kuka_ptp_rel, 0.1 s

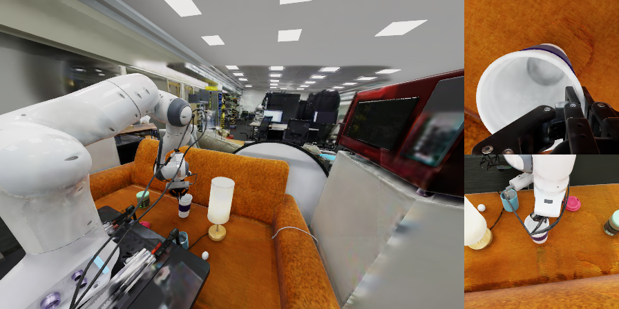R joints -2 61 15 -109 -45 160 12, 504 154 161, -5 -5 -100, -59 81 -1, 8. Camera -65 -427 817, 87 33 -35, 39 -92 10

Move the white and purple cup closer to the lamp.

PTP_REL {A1 2.14, A2 -0.53, A3 -1.80, A4 -1.57, A5 -0.77, A6 1.81, A7 2.90}
GRIP(0.4)
